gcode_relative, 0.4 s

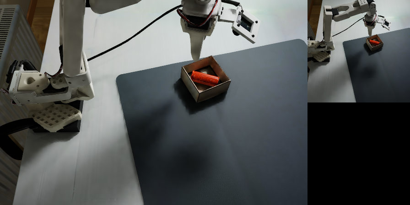R 225 55 106, 11 5 -99, 31 95 8, 36. Camera 148 -280 476, 0 52 -85, 100 -1 0

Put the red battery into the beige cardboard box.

M2
